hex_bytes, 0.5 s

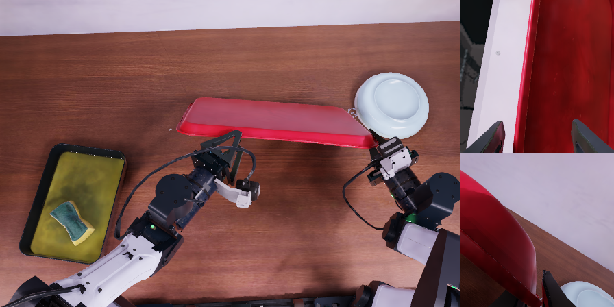R 292 732 327, -41 7 91, 83 -39 40, 8. L 12 683 289, 60 7 79, 8 99 -15, 46. Camera 902, 0 93 37, 100 0 0

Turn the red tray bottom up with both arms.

8067FC80380880B803FFF90D79C88281F8368B981D
